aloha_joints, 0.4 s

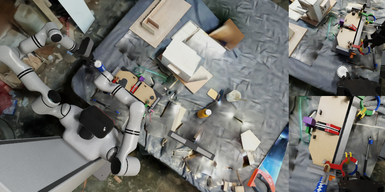R joints 110 107 -129 -60 -87 -85 337, 238 138 139, -2 15 -99, -95 -31 -3, 31. L joints -30 -29 112 96 -122 -75 -311, 301 298 205, 13 -29 -95, -93 -36 -1, 13. Camera 179 -200 1321, 14 11 -98, 63 -78 0
[-0.532, -0.511, 1.959, 1.669, -2.131, -1.316, -5.424, 0.20, 1.925, 1.861, -2.256, -1.045, -1.527, -1.477, 5.874, 0.48]

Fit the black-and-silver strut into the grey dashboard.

[-0.532, -0.511, 1.959, 1.669, -2.131, -1.316, -5.424, 0.20, 1.935, 1.844, -2.246, -1.047, -1.513, -1.495, 5.873, 0.49]
